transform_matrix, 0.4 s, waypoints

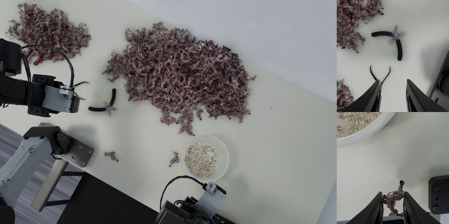R 30 -150 54, 13 -2 -99, -13 -99 0, 29. L 139 316 134, 24 -28 -93, -94 -32 -14, 35. Camera 152 6 753, 13 6 -99, 45 -89 0
right matrix: 0.983 -0.125 0.132 0.030 -0.123 -0.992 -0.021 -0.150 0.134 0.005 -0.991 0.054; gripper: 0.029
left matrix: 0.260 -0.936 0.236 0.139 -0.905 -0.321 -0.279 0.316 0.337 -0.141 -0.931 0.134; gripper: 0.035

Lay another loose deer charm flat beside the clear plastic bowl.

right matrix: 0.966 -0.167 0.196 0.037 -0.152 -0.984 -0.087 -0.164 0.208 0.054 -0.977 0.031; gripper: 0.023
left gripper: 0.037
